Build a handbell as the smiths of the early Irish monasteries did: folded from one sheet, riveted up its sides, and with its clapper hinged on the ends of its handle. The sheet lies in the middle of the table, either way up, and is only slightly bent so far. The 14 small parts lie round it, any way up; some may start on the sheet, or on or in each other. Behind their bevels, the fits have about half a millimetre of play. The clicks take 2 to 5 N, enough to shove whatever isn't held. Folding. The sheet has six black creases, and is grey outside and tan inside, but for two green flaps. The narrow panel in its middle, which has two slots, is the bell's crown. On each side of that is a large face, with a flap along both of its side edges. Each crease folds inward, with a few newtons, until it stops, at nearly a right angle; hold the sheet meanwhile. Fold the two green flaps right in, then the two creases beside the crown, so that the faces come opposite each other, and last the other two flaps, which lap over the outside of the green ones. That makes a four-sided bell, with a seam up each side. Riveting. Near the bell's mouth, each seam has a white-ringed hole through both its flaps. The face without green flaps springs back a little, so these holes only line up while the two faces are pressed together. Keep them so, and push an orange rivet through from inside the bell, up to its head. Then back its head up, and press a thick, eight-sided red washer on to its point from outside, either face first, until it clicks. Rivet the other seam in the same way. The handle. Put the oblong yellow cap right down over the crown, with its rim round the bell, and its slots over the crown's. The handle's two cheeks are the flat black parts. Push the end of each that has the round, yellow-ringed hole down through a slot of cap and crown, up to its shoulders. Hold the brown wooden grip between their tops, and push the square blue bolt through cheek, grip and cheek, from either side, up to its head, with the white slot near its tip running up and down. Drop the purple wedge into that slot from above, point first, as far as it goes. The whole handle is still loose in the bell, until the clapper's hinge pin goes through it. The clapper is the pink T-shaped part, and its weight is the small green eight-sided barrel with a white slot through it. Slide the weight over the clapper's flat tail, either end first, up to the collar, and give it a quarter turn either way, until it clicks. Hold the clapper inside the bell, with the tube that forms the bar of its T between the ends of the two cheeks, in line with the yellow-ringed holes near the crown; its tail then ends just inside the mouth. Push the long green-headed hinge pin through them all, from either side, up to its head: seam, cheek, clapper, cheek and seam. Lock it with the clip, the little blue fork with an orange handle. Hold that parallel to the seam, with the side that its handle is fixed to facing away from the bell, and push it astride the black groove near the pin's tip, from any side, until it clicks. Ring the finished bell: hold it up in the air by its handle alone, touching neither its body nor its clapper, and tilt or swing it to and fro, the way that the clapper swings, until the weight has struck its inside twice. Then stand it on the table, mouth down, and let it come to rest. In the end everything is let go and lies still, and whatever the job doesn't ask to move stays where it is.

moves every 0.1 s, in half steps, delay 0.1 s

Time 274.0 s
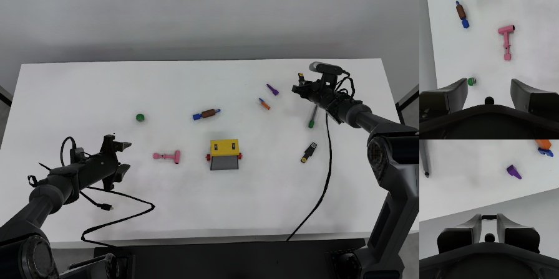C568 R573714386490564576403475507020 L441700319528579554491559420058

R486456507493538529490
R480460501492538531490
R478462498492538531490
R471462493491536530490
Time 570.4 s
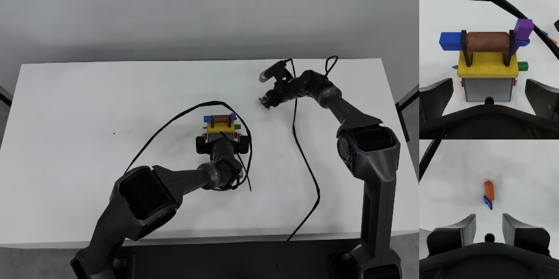C568 R544725381465585540423498436034 L505714341501572569600497501098

R485524509504494498500
R486526507504496498500
R484524506504496498500
R484524506504496498500
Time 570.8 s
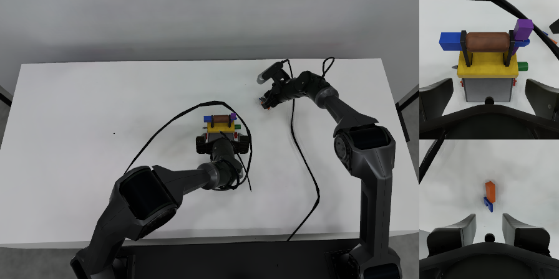C568 R543728382464584540425500434034 L505714341501572569600497501098

R486522507503496499500
R487518506
R489512502
R490510501
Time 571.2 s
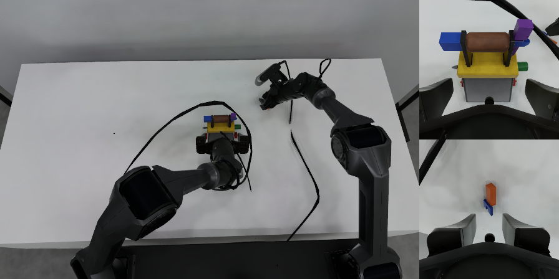C568 R542730383464584540427501432034 L505714341501572569600497501098

R492508502
R492508502
R492508502
R492508502
R493506500
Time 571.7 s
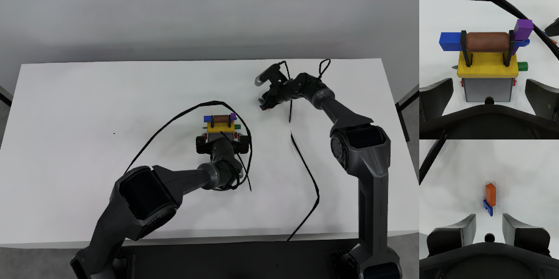C568 R542731383464584540427501432034 L505714341501572569600497501098

R496502500
hold
hold
hold
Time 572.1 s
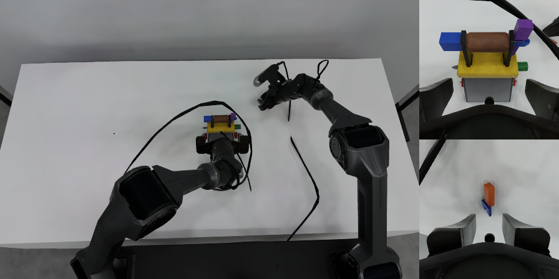C568 R541731383464584541427501432034 L505714341501572569600497501098

R494520506501498498500 L504510491492498495460
R488542511 L507518481486496489460
R485546512 L518528464476494478460
R487542509 L527534453469494471462
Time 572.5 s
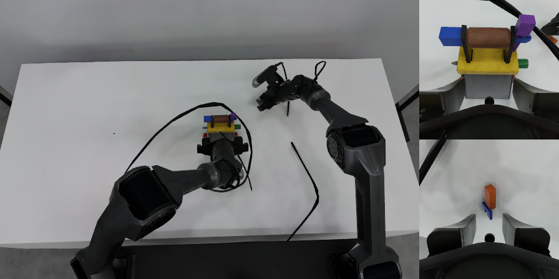C568 R540735384464584541427502432034 L506715339502575566600494503057

R493526507 L535534449465494466476
R495516508 L536534444464494463492
R497506508 L539528447465492461500
R498500506 L541522448468492461500
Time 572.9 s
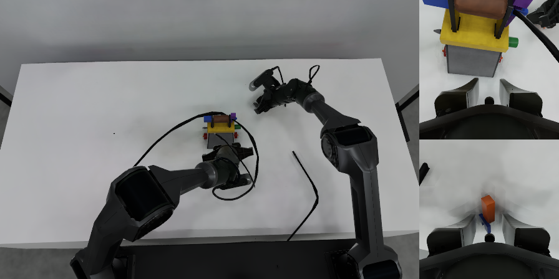C568 R539740385464584540427502431034 L511720332514583553597477510027

L546512454469490459500
L549504458473490457500
R500500500500500500466 L549494465476490456500
R500500500500500500466 L550488470477488454500
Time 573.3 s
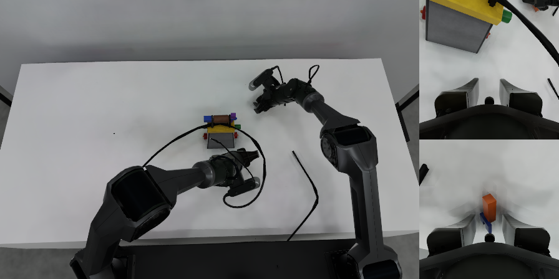C568 R539740385464584541427502431027 L519721325530586542589459520027

R500500500500500500480 L550480478480486454500
R501502498499500502490 L549474484481484452500
R501502498499500502490 L546466491484482451500
R501502498500500500490 L544460498485480453500
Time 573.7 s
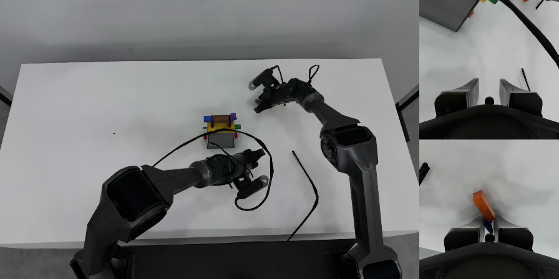C568 R539740386464584541427502431010 L527718322548580536575441531027

R502480497 L539454506488478452500
R502456497 L536450511491478451500
R496434495497506505490 L529444521495476452500
R489416495495512511490 L525442528497474453500
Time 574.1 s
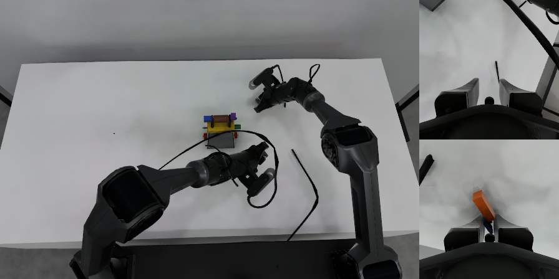C568 R539737386464583541427502432010 L534711323562568538554427542027

R479414491491520521490 L515438536499474454500
R473420487489528528490 L507436540500472455500
R466426483486532534490 L500434545502470456500
R464428482483534537490 L492432550504468457500
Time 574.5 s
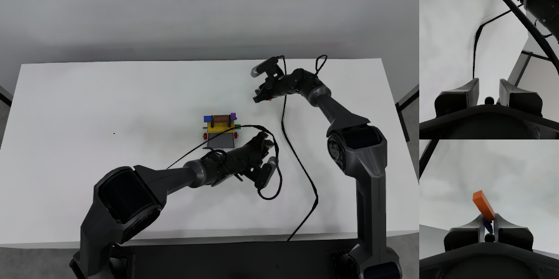C568 R536724386460580544420492441010 L538702328571553547529418548027

R464428482482532536490 L483432553505466458500
R464426482482532536490 L474434555507464459500
R465426480482532536490 L465436558509464460500
R466426478481530538490 L458436558509462463500
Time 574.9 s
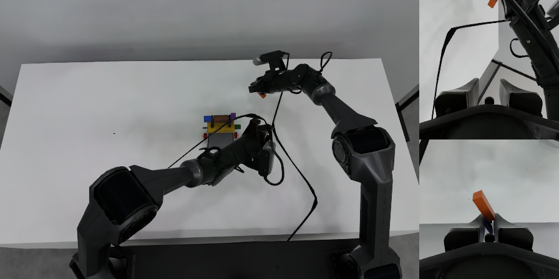C568 R531713385454576546413472459010 L536692335571536561502413549027

R466428478481530538490 L448438559513460465500
R468428479480530539490 L439438558512458467500
R469428478481528538490 L430442557512458470500
R472428477481526538490 L424446556513458473500
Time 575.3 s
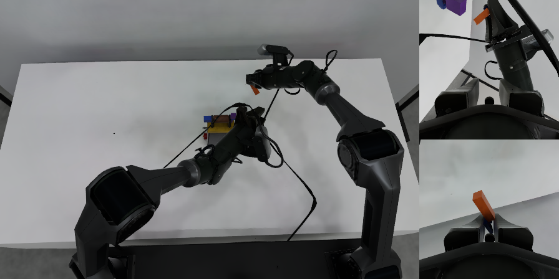C568 R526700383447570549416449481010 L529682345560519578474413541027

R479448482485518526490 L442462539510468480500
R481448481485518526490 L438466537512468481500
R479444477483518530490 L432466539512466481500
R481454481487514525490 L442472532510472485500
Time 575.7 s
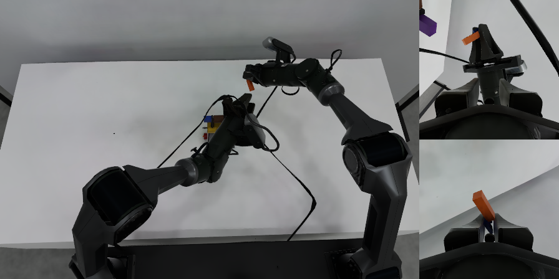C568 R523693381444566550422438494010 L522676350549510587461414532027

R480446480484516528490 L451478540508474488500
R481444478483516530490 L457484544506476490500
R482454479484514525490 L468484539507482493500
R484456480486510522490 L479490525506488494500
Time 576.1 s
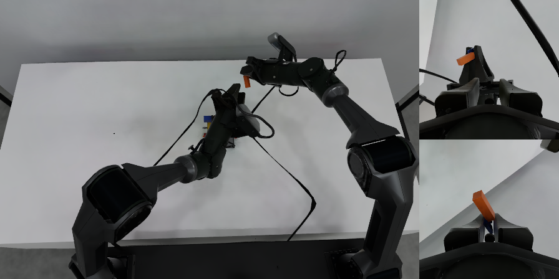C568 R521685380440561552432427507010 L515673356537506593452416524027

R485460479487510520490 L486496515504492498500
R487464480487508520490 L490498508504496498500
R487466482489508517490 L491498506
R489474484491504513490 L491500506504496498500
